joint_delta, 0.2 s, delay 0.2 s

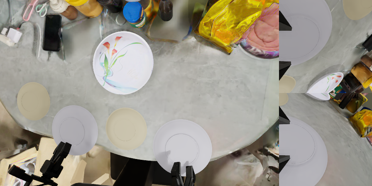R joints 81 -14 15 -107 -53 -37 10, 6 -242 68, 82 -2 -58, -42 -71 -57, 57. L joints 80 14 2 -117 47 -10 -18, 60 248 67, 79 -24 -57, 18 -79 58, 57. Camera 303 -205 712, -3 19 -98, -1 -98 -19

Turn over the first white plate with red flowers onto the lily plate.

R475511547600267444758499 L498511456610684412340499
